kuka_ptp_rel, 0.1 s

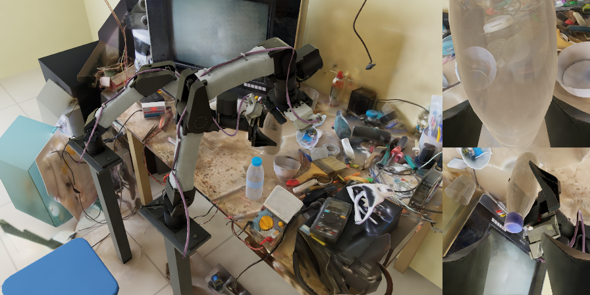R joints -19 102 113 -82 -13 89, 384 -287 274, 37 10 -92, -90 29 -33, 60. L joints -41 139 84 54 19 14, 455 -230 95, 49 -87 -2, -85 -48 -24, 64. Camera -392 -822 894, 54 55 -64, 71 -70 0

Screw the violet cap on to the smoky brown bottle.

R: PTP_REL {A1 -0.08, A2 0.16, A3 0.23, A4 -0.12, A5 0.00, A6 -0.15}
R: GRIP(60.2)
L: PTP_REL {A1 0.43, A2 0.15, A3 0.98, A4 -2.09, A5 0.24, A6 -2.56}
L: GRIP(22.9)
